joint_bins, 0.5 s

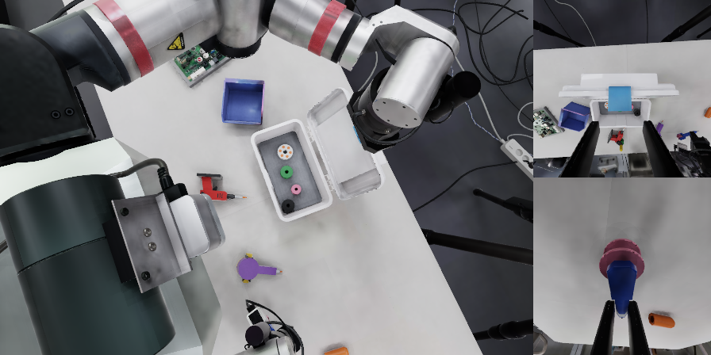R joints -25 -67 80 -118 -11 70 -107, 92 -321 49, 6 -25 -97, 97 22 0, 15. L joints -91 36 -59 -71 74 90 41, 442 77 292, 1 0 -100, -7 -100 0, 58. Camera 182 -23 918, 6 14 -99, 91 -40 0

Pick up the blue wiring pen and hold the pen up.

136 130 120 123 117 115 127 0 128 128 128 128 128 128 128 171
